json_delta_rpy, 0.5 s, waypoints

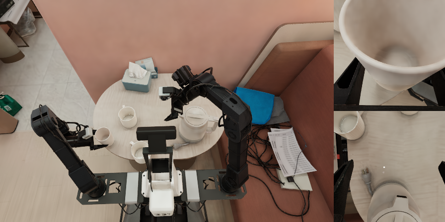R 273 -30 268, 6 59 -81, 100 -4 4, 100. L 221 294 65, 24 -89 -39, -97 -25 -3, 71. Camera -162 -13 963, 52 -2 -86, -3 -100 0

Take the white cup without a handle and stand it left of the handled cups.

{"right": {"position": {"x": 0.0, "y": 0.1, "z": -0.2}, "grip": 1.00}, "left": {"position": {"x": -4.4, "y": 3.9, "z": -23.4}, "rotation": {"roll": -1.0, "pitch": 1.4, "yaw": -0.1}, "grip": 0.57}}
